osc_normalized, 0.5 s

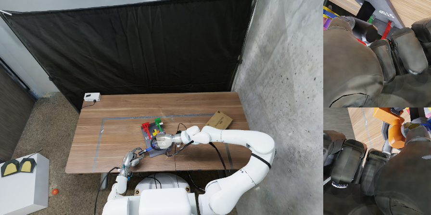R 418 4 280, 70 21 -69, 22 -97 -7, 22, tips -40 -149 230, -39 -181 233, -13 -144 130, 6 -146 130, 25 -150 123. L 403 143 93, 43 -78 -46, 89 46 4, 21, tips -34 147 234, -35 177 234, -12 143 138, 9 144 134, 28 149 125. Camera -86 2 1391, 56 -1 -83, -4 -100 -2

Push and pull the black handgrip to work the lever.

[0.000, 0.000, 0.000, 0.000, 0.000, 0.000, 1.00, 0.000, 0.000, 0.000, 0.000, 0.000, 0.000, 0.000, 0.000, 0.000, 0.000, 0.000, 0.000, 0.000, 0.000, 0.000, -0.086, -0.054, 0.000, -0.006, -0.001, 0.180, 1.00, 0.000, 0.000, 0.000, 0.000, 0.000, 0.000, 0.000, 0.000, 0.000, 0.000, 0.000, 0.000, 0.000, 0.000, 0.000]
